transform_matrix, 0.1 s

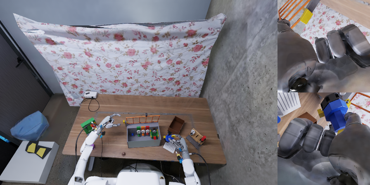R 401 -251 209, 52 74 -43, -67 66 33, 33, tips -54 -139 234, -51 -183 235, -22 -137 133, -3 -139 130, 16 -145 125. L 527 184 249, 9 -93 -34, 100 10 0, 72, tips -85 123 222, -85 207 221, -35 144 124, -15 144 123, 4 153 118. Camera -81 -19 1332, 65 3 -76, 3 -100 -2
right matrix: -0.525 -0.672 0.522 0.401 -0.115 0.664 0.739 -0.251 -0.843 0.329 -0.426 0.209; gripper: 0.033; thumb: -0.054 -0.139 0.234; index: -0.051 -0.183 0.235; middle: -0.022 -0.137 0.133; ring: -0.003 -0.139 0.130; little: 0.016 -0.145 0.125
left matrix: -0.033 0.995 0.090 0.527 0.343 0.096 -0.935 0.184 -0.939 0.001 -0.344 0.249; gripper: 0.072; thumb: -0.085 0.123 0.222; index: -0.085 0.207 0.221; middle: -0.035 0.144 0.124; ring: -0.015 0.144 0.123; little: 0.004 0.153 0.118

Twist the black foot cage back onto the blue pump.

right matrix: -0.581 -0.594 0.556 0.403 -0.174 0.759 0.628 -0.254 -0.795 0.269 -0.544 0.179; gripper: 0.000; thumb: -0.053 -0.139 0.234
left matrix: -0.033 0.995 0.090 0.527 0.343 0.096 -0.934 0.184 -0.939 0.000 -0.345 0.249; gripper: 0.075
